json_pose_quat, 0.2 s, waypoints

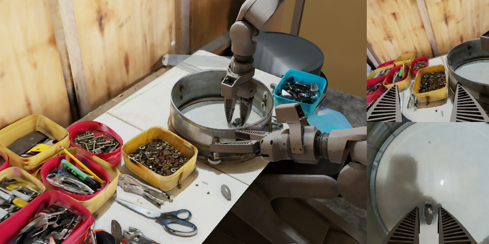R 459 -25 31, 0 0 -100, 100 -5 0, 41. L 366 263 194, 93 1 -36, -11 -95 -30, 119. Camera 49 1015 881, 40 -68 -61, -86 -51 0
{"right": {"position": [0.459, -0.025, 0.031], "rotation": [0.002, -0.724, -0.690, 0.001], "gripper": 0.041}, "left": {"position": [0.366, 0.263, 0.194], "rotation": [0.095, -0.813, 0.133, -0.559], "gripper": 0.119}}

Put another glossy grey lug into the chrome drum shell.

{"right": {"position": [0.461, -0.028, 0.063], "rotation": [0.002, -0.717, -0.697, -0.003], "gripper": 0.042}}
